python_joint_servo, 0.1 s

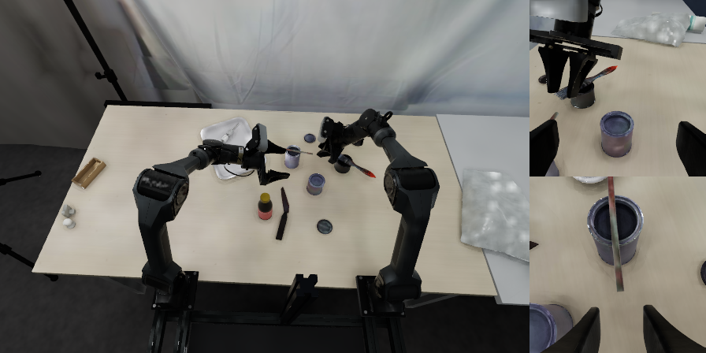R joints 6 124 -97 35 62 -87, 458 -145 117, 13 51 -85, 97 -23 1, 30. L joints -17 111 -68 89 -63 -54, 352 -7 186, 11 -96 -27, -99 -12 1, 87. Camera -148 30 931, 52 2 -86, 4 -100 0
right.servo_j([0.102, 2.171, -1.688, 0.619, 1.081, -1.510])
right.gripper.move(0.030)
left.servo_j([-0.303, 1.932, -1.190, 1.557, -1.101, -0.942])
left.gripper.move(0.087)

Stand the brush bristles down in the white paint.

right.servo_j([0.069, 2.118, -1.619, 0.539, 1.035, -1.442])
right.gripper.move(0.038)
left.gripper.move(0.088)
